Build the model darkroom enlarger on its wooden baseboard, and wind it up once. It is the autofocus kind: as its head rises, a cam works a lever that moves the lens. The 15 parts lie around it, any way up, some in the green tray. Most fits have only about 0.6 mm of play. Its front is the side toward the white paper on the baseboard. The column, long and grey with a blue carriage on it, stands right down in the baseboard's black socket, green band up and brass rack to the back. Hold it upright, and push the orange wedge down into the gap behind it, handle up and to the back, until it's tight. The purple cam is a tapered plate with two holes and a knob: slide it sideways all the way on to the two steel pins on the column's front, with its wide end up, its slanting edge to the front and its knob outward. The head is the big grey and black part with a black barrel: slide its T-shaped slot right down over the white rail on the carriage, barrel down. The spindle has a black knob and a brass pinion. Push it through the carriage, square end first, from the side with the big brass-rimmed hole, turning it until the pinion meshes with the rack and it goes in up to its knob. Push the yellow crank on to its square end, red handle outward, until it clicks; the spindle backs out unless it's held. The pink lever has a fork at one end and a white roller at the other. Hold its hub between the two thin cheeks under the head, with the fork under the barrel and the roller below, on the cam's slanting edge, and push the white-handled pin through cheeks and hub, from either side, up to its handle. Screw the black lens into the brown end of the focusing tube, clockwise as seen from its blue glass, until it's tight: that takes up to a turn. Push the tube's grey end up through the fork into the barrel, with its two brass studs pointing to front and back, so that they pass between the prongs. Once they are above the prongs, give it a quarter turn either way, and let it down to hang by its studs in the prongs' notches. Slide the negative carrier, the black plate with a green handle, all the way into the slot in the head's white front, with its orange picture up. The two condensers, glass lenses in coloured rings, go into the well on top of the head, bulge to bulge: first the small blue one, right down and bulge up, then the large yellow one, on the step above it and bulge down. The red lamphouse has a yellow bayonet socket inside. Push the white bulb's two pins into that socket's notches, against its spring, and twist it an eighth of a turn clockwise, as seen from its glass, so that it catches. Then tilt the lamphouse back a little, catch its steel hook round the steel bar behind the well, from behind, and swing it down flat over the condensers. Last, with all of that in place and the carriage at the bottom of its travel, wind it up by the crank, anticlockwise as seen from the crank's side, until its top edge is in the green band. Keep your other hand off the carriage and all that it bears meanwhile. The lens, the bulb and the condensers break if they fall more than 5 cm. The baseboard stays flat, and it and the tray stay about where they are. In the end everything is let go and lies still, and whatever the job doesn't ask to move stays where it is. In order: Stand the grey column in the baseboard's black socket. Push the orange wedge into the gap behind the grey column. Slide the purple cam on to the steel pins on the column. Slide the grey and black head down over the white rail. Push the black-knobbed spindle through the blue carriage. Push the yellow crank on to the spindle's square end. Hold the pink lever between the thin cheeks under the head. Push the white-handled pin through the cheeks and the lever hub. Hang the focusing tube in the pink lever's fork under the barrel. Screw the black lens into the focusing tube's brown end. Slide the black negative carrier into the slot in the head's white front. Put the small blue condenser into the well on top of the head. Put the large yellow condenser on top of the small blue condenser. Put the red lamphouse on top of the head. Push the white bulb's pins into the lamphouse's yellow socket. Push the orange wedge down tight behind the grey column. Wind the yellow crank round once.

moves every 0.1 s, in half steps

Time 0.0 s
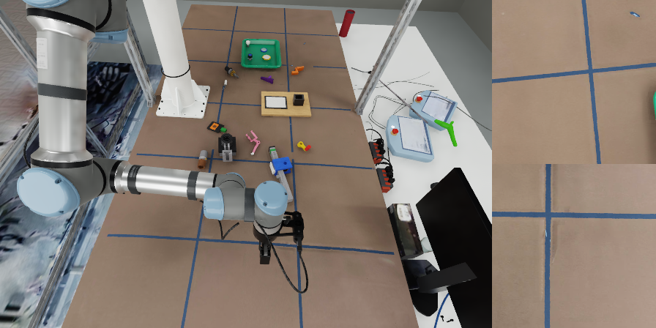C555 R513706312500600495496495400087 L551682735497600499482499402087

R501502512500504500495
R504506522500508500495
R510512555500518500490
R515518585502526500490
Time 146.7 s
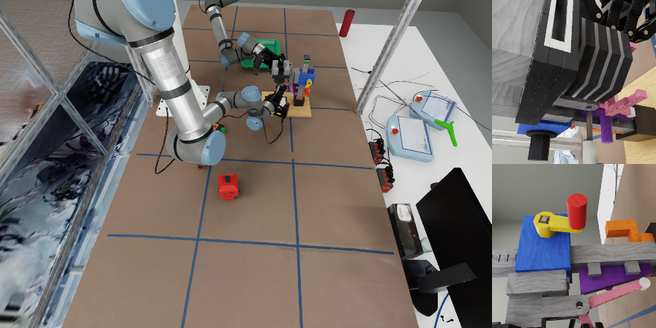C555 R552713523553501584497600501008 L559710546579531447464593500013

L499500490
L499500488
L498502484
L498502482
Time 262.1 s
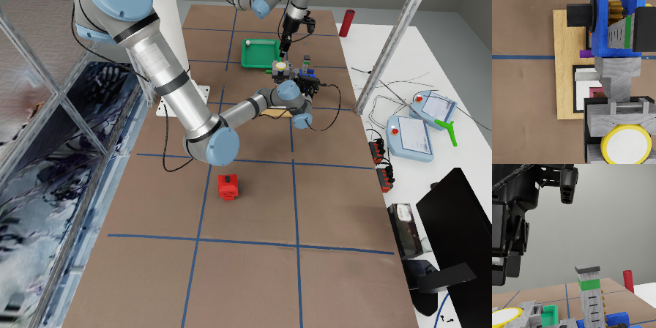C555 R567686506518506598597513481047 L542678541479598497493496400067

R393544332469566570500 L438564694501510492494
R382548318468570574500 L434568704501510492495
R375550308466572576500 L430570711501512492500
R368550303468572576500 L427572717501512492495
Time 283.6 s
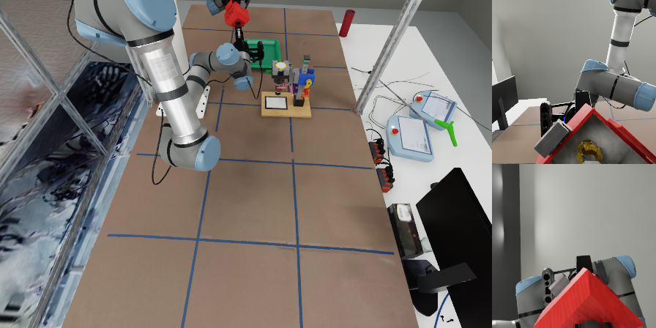C555 R491644542492475597507596525023 L489640558509524403401514494028

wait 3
L500500502502496500490
L498498500504494500490
L498498498506490499490
L496498496508486499490
L495498494510486499490
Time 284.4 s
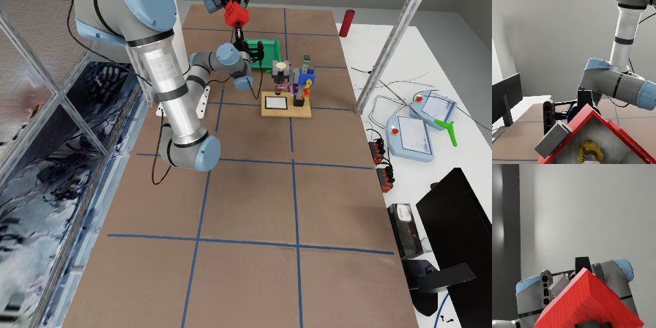C555 R491644542492475597507596525023 L489640558512525404401514491028

L496498496510486499490
L496498496508490499490
L496500498506492499490
hold
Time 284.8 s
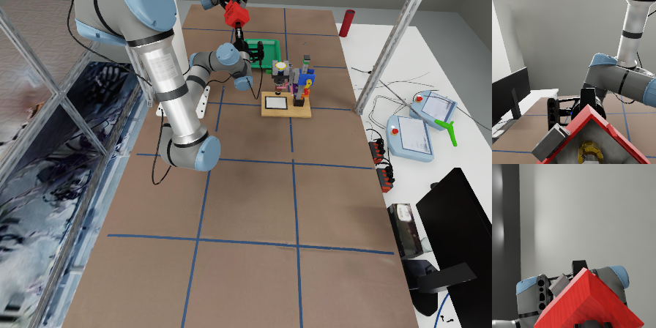C555 R491644542492475597507596525023 L488640558517529406402515487028

hold
hold
hold
hold
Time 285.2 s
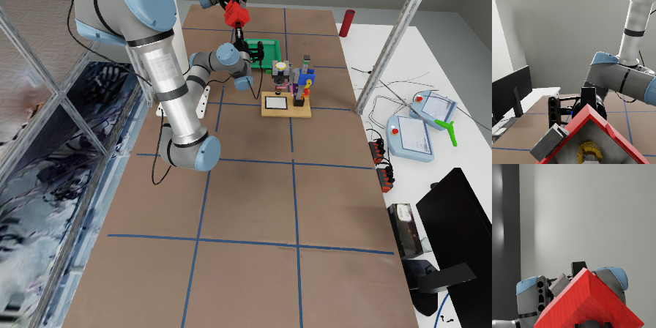C555 R491644542492475597507596525023 L488640558518529406402515486028

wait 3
L502500498
L502500496
L502500496498502500490
L503500494
L502500496
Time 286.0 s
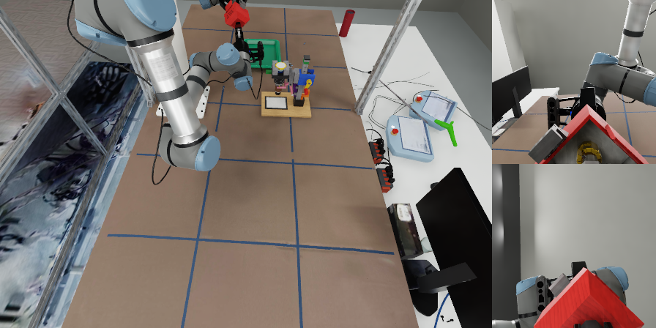C555 R491644542492475597507596525023 L488640557518529406402515486028

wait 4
L502500500
L502500502502500500490
hold
hold
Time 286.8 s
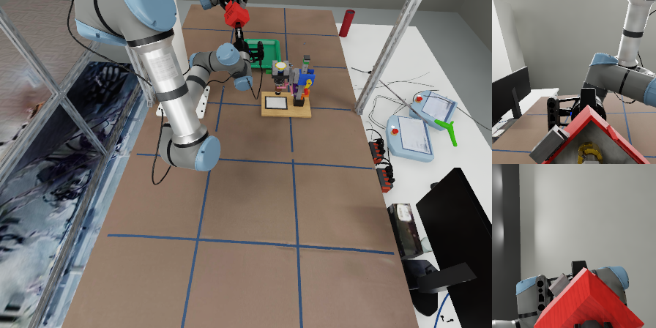C555 R491644542492475597507596525023 L489640557517529406402515486028

L500500500
hold
L500500498
L500500496
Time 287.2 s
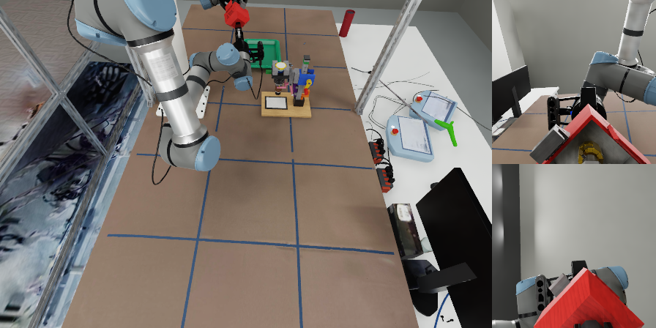C555 R491644542492475597507596525023 L489640557517530406402515487028

L500502496
L499502494
L499502494
L502502496
L502504496
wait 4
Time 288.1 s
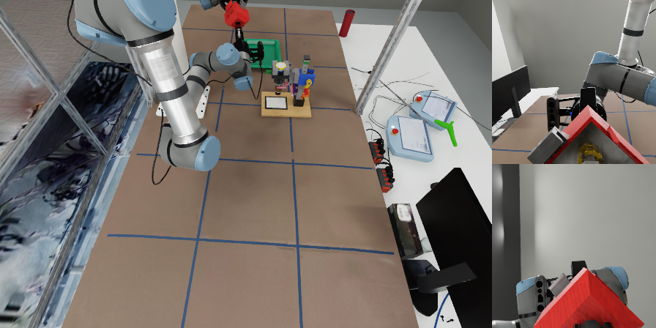C555 R491644542493475597507596525023 L489640556517530406402515487028

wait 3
L500500498
L502502496
L501502494
L501502492
L501502492
L501502494
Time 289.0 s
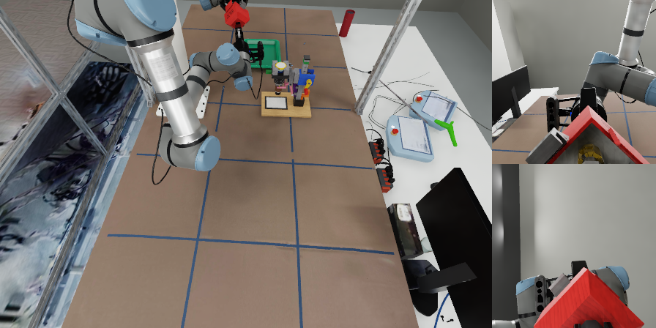C555 R491644542492475597507597525023 L489640555517529406402515487028

L500502496
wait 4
L500500498
L500500496
L501500494
L501502492498502498490
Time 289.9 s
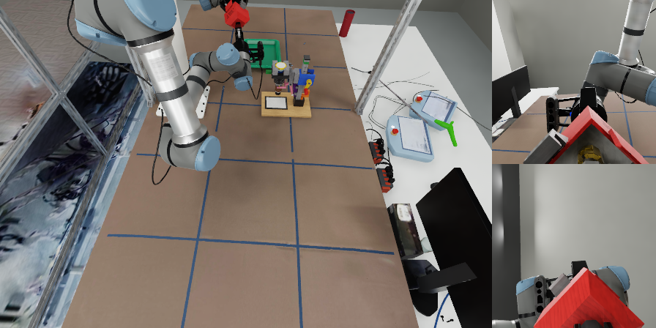C555 R491644542492475597507596525023 L489641554517530406402515487028

L501502490
L501502492
L501502494
hold
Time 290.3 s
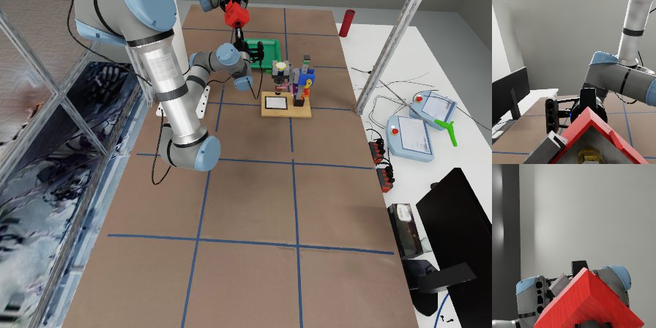C555 R491644542492475597507597525023 L489641553517529406402516487028

L500500498499502494490
L500498498501502490490
L500498498504506477490
L500498498504510465490
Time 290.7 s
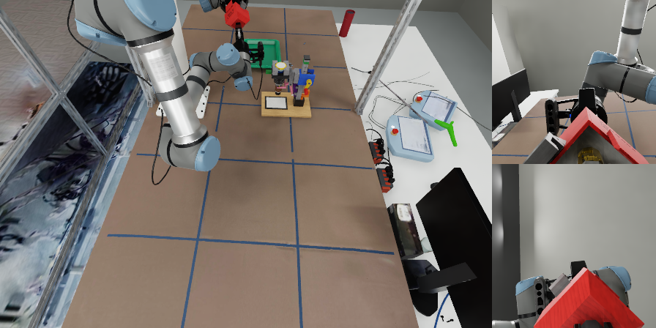C555 R491644542493475597507597525023 L489641553517529406403520488028

L500498498507512455490
L500498500507516449490
R496498502 L498498500508516445490
R496498502 L498500500508518443490
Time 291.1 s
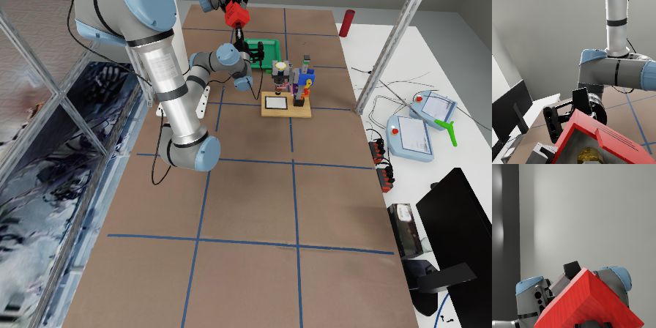C555 R491644542493475597507597525023 L489641553518528406408539495029

R496500502 L498500500508518443490
R496500502 L498500500508518441490
L498500500508518443490
L498500500508516443490
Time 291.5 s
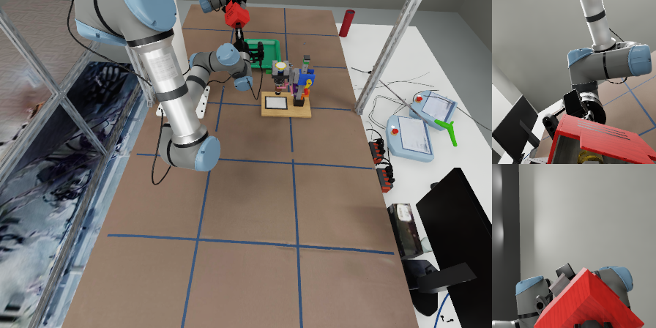C555 R491644542493475597507597525023 L489641553517527405420560503029

L498500500507514453490
L500500500506512461490
L500500500503508475490
L500500500502504486490
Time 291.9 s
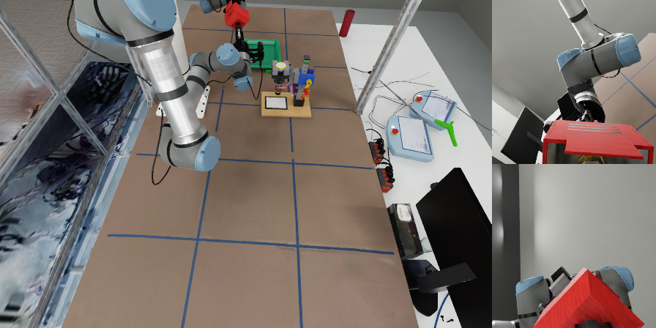C555 R491644542493475597507597525023 L489641553517526405432573508028

L500498500501502492490
L498498502
L498498504
L499498506
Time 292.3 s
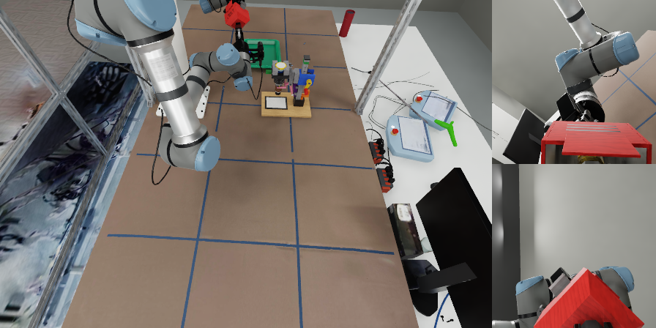C555 R491644542493475597507597525023 L489641553517526405434575509028

L499496508
L499496508
L499496506
L499496506
